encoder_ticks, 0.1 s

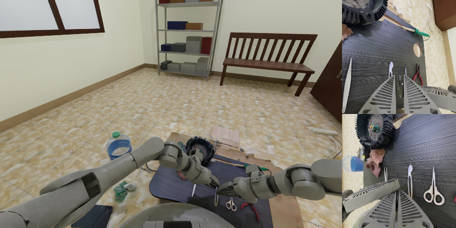R joints 56 -84 -157 -113 135 -15 -1, 381 -208 67, 31 54 -78, -31 -72 -62, 2. L joints 14 19 58 -81 -106 50 29, 410 -202 65, 4 -68 -74, -30 -71 64, 18. Base. Camera 36 26 727, 84 -1 -54, -1 -100 1
2686,1097,257,764,3578,1881,2036,2,2212,2262,2713,1122,847,2622,2380,18,0,0,2048

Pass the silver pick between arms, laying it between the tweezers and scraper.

2686,1097,257,764,3578,1881,2036,0,2211,2259,2714,1125,850,2620,2376,18,0,0,2048
